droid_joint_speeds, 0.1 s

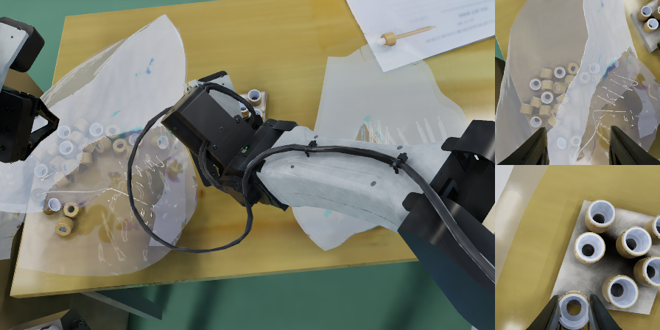R joints 54 109 65 -14 19 24, 309 78 39, 55 21 -81, 40 -92 3, 20. L joints 18 67 69 -68 18 35, 258 278 210, 45 -18 -87, -35 -93 1, 42. Camera 0 1 700, 38 6 -92, 3 -100 -5

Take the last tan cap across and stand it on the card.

[-0.01, 0.07, 0.02, 0.09, -0.01, -0.03, 0.86, 0.00, 0.00, 0.00, 0.00, 0.00, 0.00, 0.57]
